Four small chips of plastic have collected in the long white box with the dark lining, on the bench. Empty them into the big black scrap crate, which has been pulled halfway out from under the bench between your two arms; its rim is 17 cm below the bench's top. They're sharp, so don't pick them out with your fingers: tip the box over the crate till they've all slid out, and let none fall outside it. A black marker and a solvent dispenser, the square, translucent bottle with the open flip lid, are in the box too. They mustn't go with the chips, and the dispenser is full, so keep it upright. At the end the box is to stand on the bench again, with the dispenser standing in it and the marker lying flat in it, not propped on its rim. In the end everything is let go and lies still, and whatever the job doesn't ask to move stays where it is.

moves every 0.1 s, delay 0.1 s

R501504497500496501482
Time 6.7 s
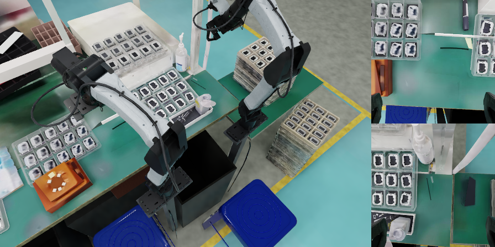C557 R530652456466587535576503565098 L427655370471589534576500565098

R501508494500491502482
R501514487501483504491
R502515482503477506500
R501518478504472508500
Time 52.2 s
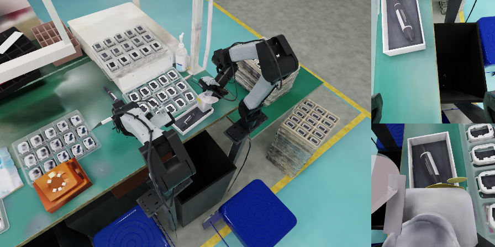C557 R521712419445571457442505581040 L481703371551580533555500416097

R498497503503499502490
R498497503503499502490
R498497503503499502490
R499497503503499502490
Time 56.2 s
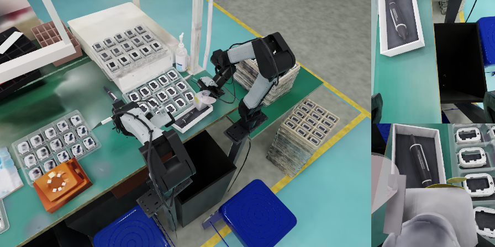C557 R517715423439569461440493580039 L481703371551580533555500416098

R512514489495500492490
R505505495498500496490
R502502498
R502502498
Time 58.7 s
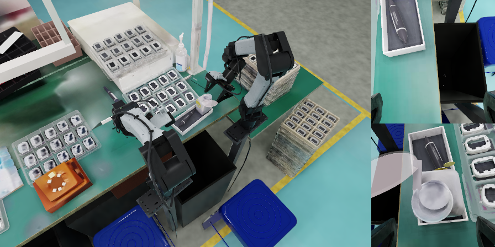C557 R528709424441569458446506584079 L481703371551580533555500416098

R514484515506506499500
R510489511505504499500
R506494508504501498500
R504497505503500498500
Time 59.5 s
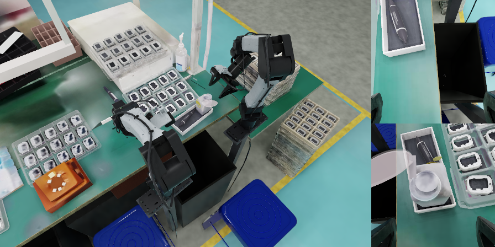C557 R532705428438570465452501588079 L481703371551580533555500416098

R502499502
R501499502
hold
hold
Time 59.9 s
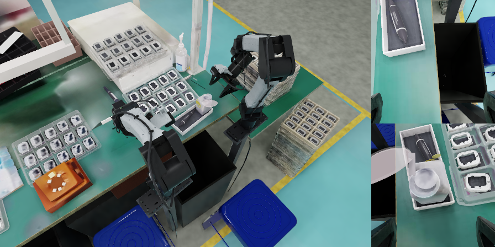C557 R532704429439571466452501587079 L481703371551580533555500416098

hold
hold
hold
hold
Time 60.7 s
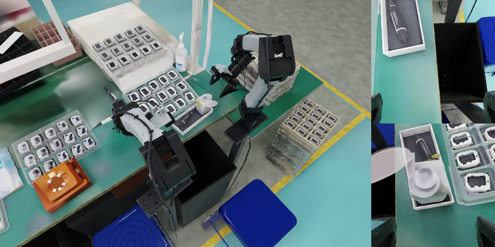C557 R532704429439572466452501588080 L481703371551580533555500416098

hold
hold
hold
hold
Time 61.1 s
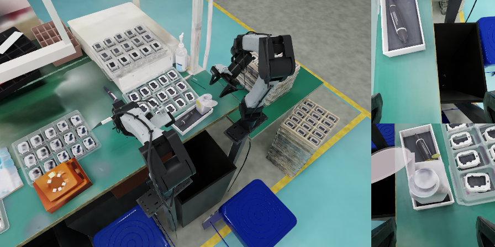C557 R532704429439572466452501588080 L481703371551580533555500416098

done
